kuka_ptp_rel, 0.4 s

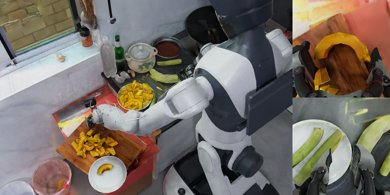R joints -58 -45 32 -122 -64 -23 61, 316 -52 109, 27 44 -86, 96 -6 28, 37. L joints 54 -62 -57 -34 57 -9 -22, 503 441 -90, 53 5 -85, -11 -99 -13, 96. Camera -392 706 1326, 48 -35 -80, -58 -81 0

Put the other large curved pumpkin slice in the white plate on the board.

R: PTP_REL {A1 6.71, A2 -1.28, A3 -3.94, A4 2.94, A5 -5.09, A6 -13.25, A7 -0.98}
R: GRIP(38.0)
L: PTP_REL {A1 9.97, A2 8.99, A3 -3.96, A4 -19.06, A5 -4.42, A6 3.10, A7 -6.85}
L: GRIP(77.7)
